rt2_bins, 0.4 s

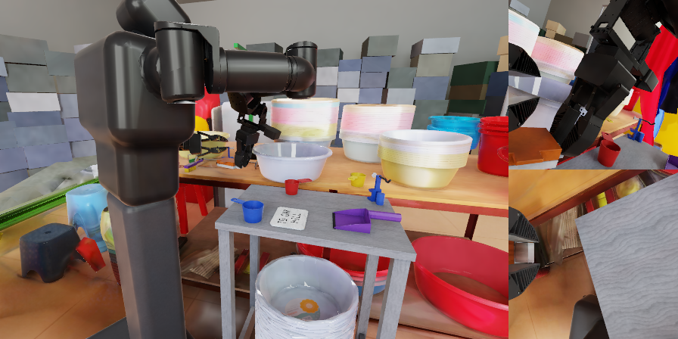R 383 24 99, -5 26 -97, -98 -18 0, 24. L 365 103 171, 79 -61 -3, -21 -24 -95, 22. Camera -275 -706 360, 68 68 -28, 71 -71 0

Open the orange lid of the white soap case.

0 128 128 128 128 128 128 255 112 129 124 135 119 123 198
